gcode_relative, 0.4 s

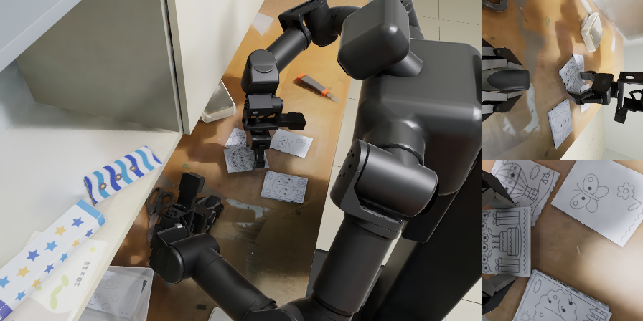R 313 -128 21, 10 4 -99, -45 89 -1, 93. L 372 93 51, -17 -82 -54, -98 20 0, 33. Camera 114 711 962, 18 -65 -74, -96 -28 0

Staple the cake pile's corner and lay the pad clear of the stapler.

T1 G91 G1 X-3.5 Y-59.0 Z4.5 A0.0 B-0.1 C-4.1 S80.1
T2 G91 G1 X-0.2 Y-0.3 Z0.0 A0.0 B0.0 C0.0 S9.6
